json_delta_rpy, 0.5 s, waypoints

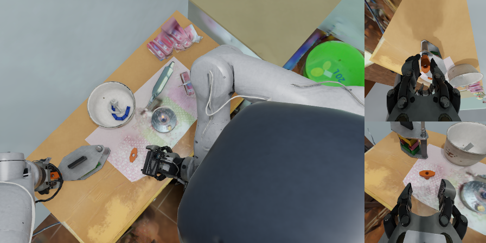R 331 42 146, 83 35 -45, 39 -92 0, 68. L 518 247 204, 1 -1 -100, 70 -71 2, 21. Camera 198 25 1087, 12 -16 -98, -80 -59 0

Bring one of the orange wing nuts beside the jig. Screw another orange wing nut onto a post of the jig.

{"right": {"position": {"x": -54.5, "y": -46.0, "z": 10.4}, "rotation": {"roll": -0.2, "pitch": -0.3, "yaw": 15.5}}, "left": {"position": {"x": -4.3, "y": 1.6, "z": -5.6}, "rotation": {"roll": 0.5, "pitch": 0.7, "yaw": -59.2}, "grip": 0.00}}
